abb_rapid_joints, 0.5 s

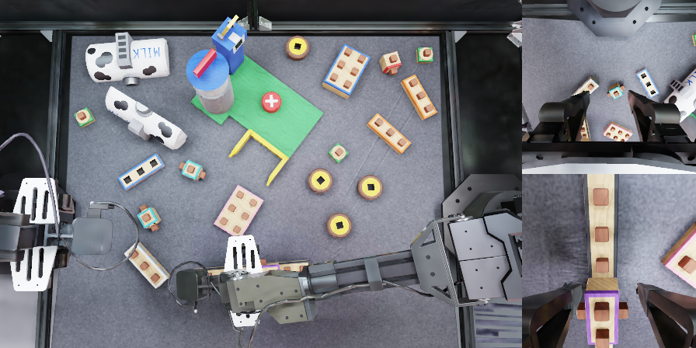R joints 12 32 -15 -3 70 8, -94 16 42, 2 0 -100, 100 8 2, 53. L joints -6 -36 37 0 88 -5, -11 303 193, 0 -1 -100, 100 0 0, 53. Camera 2 -9 844, 12 0 -99, 0 -100 0
T_ROB_R: MoveAbsJ [12.0,32.1,-15.0,-2.5,70.2,8.0], vmax, fine, tool0;
T_ROB_R: g_MoveTo 52.7;
T_ROB_L: MoveAbsJ [-5.8,-35.6,37.1,0.3,87.9,-4.9], vmax, fine, tool0;
T_ROB_L: g_MoveTo 53.2;

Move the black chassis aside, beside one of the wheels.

T_ROB_R: MoveAbsJ [11.8,33.3,-13.8,-2.4,68.4,8.7], vmax, fine, tool0;
T_ROB_R: g_MoveTo 54.0;
T_ROB_L: g_MoveTo 53.6;
